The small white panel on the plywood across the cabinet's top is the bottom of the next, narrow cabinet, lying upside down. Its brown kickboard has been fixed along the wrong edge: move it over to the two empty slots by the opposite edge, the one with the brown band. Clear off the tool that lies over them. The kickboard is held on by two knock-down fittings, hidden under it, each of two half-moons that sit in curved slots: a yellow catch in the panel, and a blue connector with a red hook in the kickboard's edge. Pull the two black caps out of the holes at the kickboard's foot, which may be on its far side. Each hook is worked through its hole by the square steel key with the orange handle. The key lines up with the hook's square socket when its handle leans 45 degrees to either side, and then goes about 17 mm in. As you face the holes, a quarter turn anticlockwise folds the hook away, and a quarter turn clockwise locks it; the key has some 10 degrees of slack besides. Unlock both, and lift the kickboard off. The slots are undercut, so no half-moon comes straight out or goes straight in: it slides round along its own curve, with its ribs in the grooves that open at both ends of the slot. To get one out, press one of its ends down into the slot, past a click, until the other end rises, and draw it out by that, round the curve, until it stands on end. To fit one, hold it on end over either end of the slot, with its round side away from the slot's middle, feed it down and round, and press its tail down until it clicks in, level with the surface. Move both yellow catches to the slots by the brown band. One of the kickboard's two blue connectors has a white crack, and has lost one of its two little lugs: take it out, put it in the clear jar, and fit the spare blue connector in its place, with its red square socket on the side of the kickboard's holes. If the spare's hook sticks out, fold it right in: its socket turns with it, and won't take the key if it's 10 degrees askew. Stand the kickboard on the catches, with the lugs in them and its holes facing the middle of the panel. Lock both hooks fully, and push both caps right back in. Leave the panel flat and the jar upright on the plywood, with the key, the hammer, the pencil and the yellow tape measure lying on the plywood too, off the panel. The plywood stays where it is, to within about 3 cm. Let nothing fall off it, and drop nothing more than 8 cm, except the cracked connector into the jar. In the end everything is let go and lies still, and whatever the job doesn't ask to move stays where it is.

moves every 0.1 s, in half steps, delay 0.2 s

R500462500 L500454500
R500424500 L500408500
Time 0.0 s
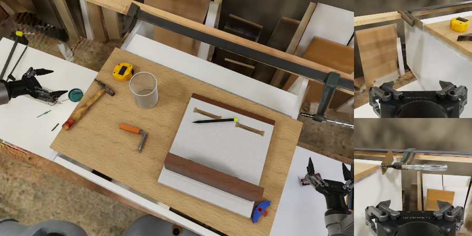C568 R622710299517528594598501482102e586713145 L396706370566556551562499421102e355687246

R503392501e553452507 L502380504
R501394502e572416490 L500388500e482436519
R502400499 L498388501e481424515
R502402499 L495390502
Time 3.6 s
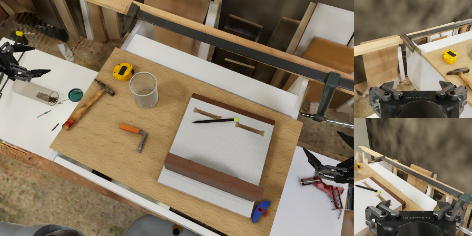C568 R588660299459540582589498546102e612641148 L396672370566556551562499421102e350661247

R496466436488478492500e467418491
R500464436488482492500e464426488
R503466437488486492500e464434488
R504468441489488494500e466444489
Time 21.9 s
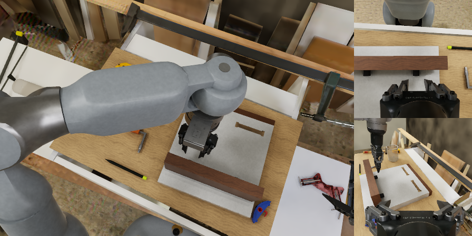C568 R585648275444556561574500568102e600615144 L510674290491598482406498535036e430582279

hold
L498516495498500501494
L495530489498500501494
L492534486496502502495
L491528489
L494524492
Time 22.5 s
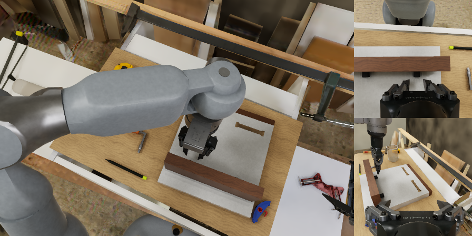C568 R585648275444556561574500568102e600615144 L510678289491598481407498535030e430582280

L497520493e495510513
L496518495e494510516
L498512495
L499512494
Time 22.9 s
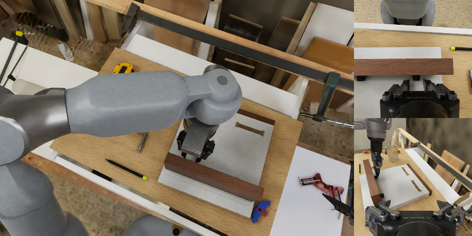C568 R585648275444556561574500568102e600615144 L509682288491598481407498536030e430583282

L500514496
L498516495
L498510496500500500470
L497504499500498500470
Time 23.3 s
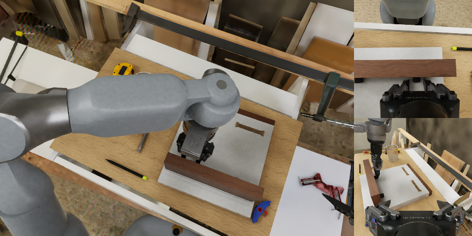C568 R585648275444556561574500568102e600615144 L509684287491598481407498536030e430584283

L498502501500498500480
L499502498500500500483
L499502498500500500483
L499500498500500500483
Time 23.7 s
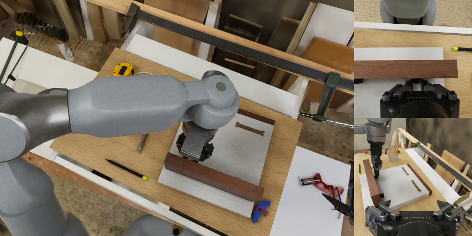C568 R585648275444556561574500568102e600615144 L509684287491598481406499535017e430584283

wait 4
L506500513
L510500528502500499490
L515476537505500498490
L513452538506498495490
L508430532518498486490
L501422526530496478490
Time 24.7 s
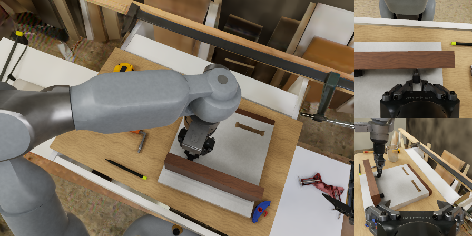C568 R585648275444556561574500568102e600615144 L510681292492598483406498535017e428584281

L496422515533496476490
L492430510532498479490
L490432511532498479490
L492432512531498477490e430490431
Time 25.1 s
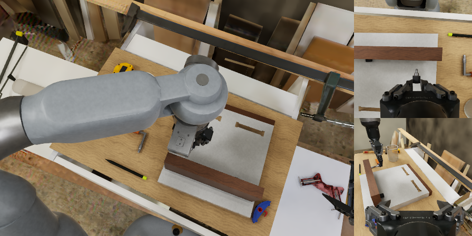C568 R585648275444556561574500568102e600615144 L510666298508600505406506532017e416580272

L492438512531502477490e431498434
L487444515533504481490
L488454512531508482490
L492460510531510482490
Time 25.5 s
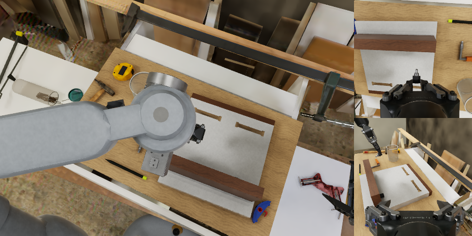C568 R585648275444556561574500568102e600615144 L508653301523593527407513535017e401580261

L492470510531514482490
L491476509531518482490
L490486507528520485490
L492492506529522487490
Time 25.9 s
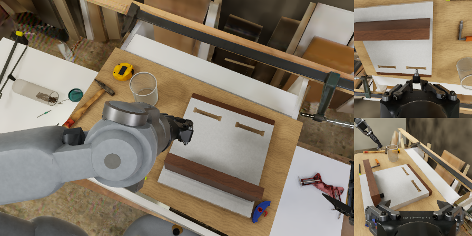C568 R585648275444556561574500568102e600615144 L506645304539581544413516547017e387588257

L492498506528524490490
L491502504526526490490
L492504506525528493490
L492506506524528494490
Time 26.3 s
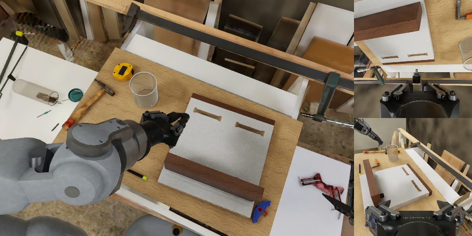C568 R585648275444556561574500568102e600615144 L504643307553566552423512563017e373602261

L492504506523530496490
L493506508521532497490
L493504510518532501490
L491504509516532502490
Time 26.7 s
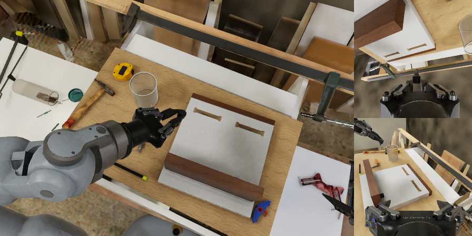C568 R585648275444556561574500568102e600615144 L503643309567555550440501580017e363621266

L492498510517532503490
L487498515516530506490
L484500518515530509490
L487500519513530510490
